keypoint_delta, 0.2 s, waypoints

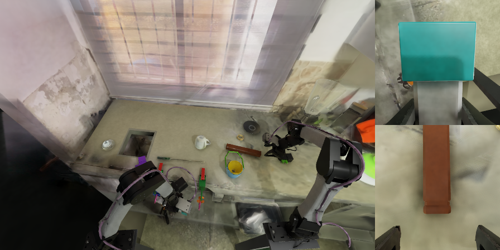R 450 805 485, -49 86 15, 29 0 96, 60. L -59 1006 234, 20 97 -12, -34 -4 -94, 30. Camera 875, 0 77 64, 100 0 0

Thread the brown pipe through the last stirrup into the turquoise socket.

R500499502498500493500501502 L494488505509500513502498493
